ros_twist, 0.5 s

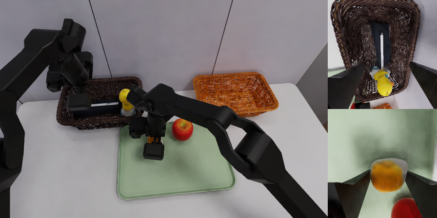R 383 18 26, 0 7 -100, 98 -19 -1, 59. L 525 225 165, 28 -2 -96, 96 -1 28, 85. Camera 54 25 667, 59 -6 -80, -11 -99 0

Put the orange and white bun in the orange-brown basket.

right_twist: {linear: {x: 0.001, y: 0.001, z: 0.028}, angular: {x: 0.00, y: 0.00, z: 0.00}}
right_gripper: {position: 0.039}
left_twist: {linear: {x: 0.000, y: 0.000, z: 0.000}, angular: {x: 0.00, y: 0.00, z: 0.00}}
left_gripper: {position: 0.086}
